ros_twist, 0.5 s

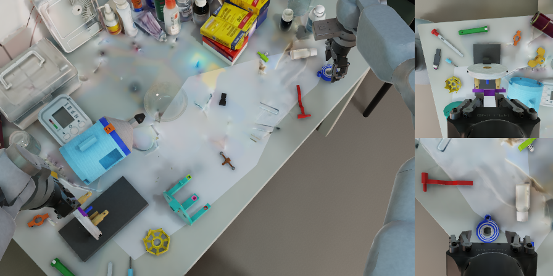R 469 -649 22, 0 -1 -100, 88 -48 1, 67. L 487 102 246, 2 -17 -98, 99 12 0, 22. Camera 126 24 1280, 28 -21 -94, -59 -81 0

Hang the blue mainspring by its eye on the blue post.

right_twist: {linear: {x: -0.001, y: 0.000, z: -0.015}, angular: {x: 0.00, y: 0.00, z: 0.00}}
right_gripper: {position: 0.026}
left_twist: {linear: {x: 0.000, y: 0.000, z: 0.000}, angular: {x: 0.00, y: 0.00, z: 0.00}}
left_gripper: {position: 0.000}
